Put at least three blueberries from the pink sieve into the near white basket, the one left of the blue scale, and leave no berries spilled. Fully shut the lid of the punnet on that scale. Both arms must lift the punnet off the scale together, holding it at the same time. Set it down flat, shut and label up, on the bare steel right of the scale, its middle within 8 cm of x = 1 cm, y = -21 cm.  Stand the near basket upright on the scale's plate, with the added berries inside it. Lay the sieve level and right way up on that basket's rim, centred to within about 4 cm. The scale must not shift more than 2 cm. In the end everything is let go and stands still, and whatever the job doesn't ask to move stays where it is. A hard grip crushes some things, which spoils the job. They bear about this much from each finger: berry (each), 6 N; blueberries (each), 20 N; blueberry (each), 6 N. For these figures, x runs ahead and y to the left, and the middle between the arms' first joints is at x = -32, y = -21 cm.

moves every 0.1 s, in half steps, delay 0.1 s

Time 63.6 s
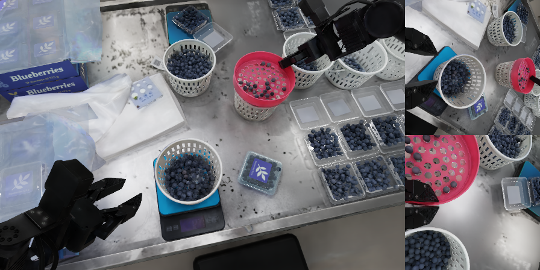C565 R569672392467588533578507562007e636587310 L465642282539577551578501438044e448522204

R500500500500500500495
R495478495
R490454488
R468444467502498502495
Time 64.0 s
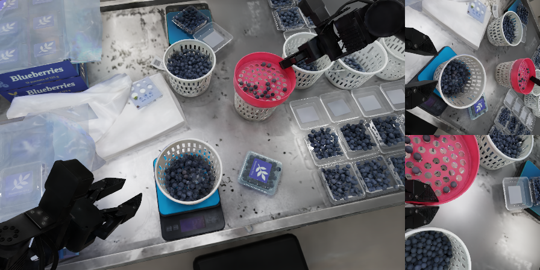C565 R569670391468589532579506562007e636587310 L465642282539577551578501438044e448522204

R452446450
R437462425500494502495
R429468415500492502495
R424476408500492502495
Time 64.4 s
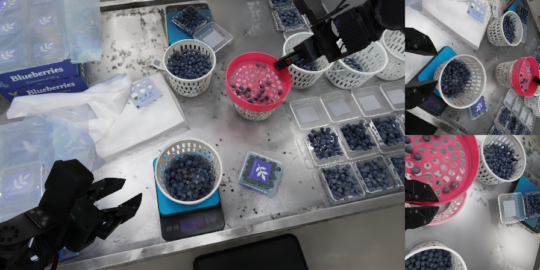C565 R559661380467589533578505563007e638589309 L465642282539577551578501438044e448522204

R420478405500494502495e475550479
R420484405500494502495e466554477
R415488402497494504495
R417494401499492504495
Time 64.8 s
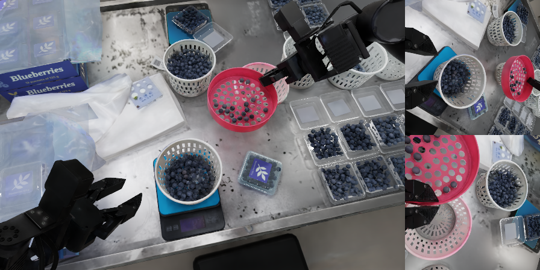C565 R545657362467589532576505565007e634597305 L465642282539577551578501438044e448522204

R419496403499492504495
R421500402500494502495
R419502401500494502495
R418504397498492502495
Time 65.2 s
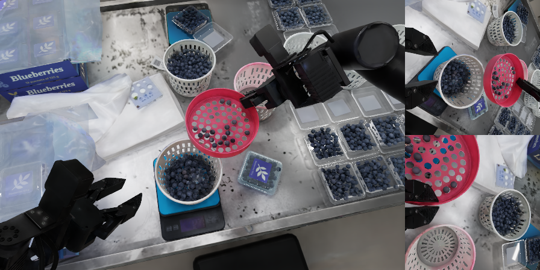C565 R530656344465588532573505568007e626604301 L465642282539577551578501438044e448522204

R421502400498494502495
R426502409500494502495
R433506414500494502495e459504490
R451518438e476496499
